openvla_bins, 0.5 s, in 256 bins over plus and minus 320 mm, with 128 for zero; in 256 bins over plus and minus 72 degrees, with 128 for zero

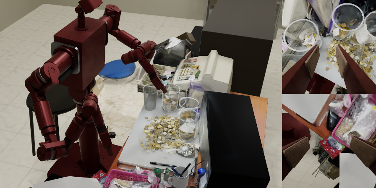R -157 263 1614, 22 84 49, 32 42 -85, 74. L 132 -28 1938, 52 64 56, 17 56 -81, 28. Camera 1280, 0 -83 -56

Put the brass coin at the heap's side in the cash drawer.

128 128 128 128 128 128 255 136 166 153 130 112 116 98
